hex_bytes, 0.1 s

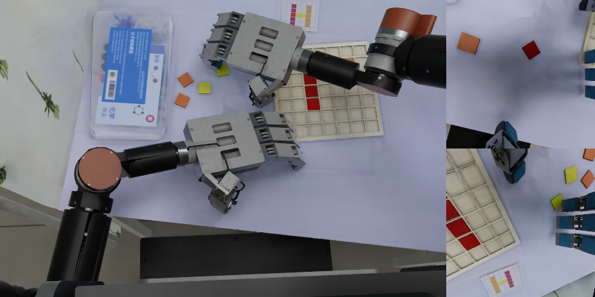R 52 878 411, 20 97 13, 53 0 -85, 79, tips -101 -52 143, -130 -156 145, -95 -161 142, -67 -177 139. L 31 873 187, -15 98 -13, 66 19 73, 142, tips -105 37 147, -155 202 129, -125 219 128, -94 234 127. Camera 907, 0 96 28, 100 0 0

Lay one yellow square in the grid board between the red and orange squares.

84082880F80080080070D800800800800800800800800800800800800800800800800800800058800800800800800800800800800800800800
